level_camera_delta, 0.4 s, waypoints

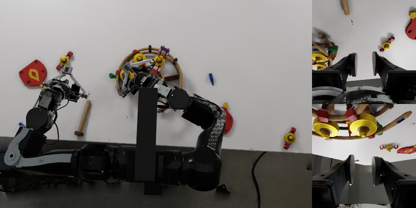R -107 1417 335, -55 66 52, -68 0 -73, 31. L -310 1412 287, 12 89 44, -96 -1 28, 30. Camera 1560, 0 99 15, 100 0 0

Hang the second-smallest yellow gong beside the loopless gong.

R504439501500500501507 L500500500500500500501
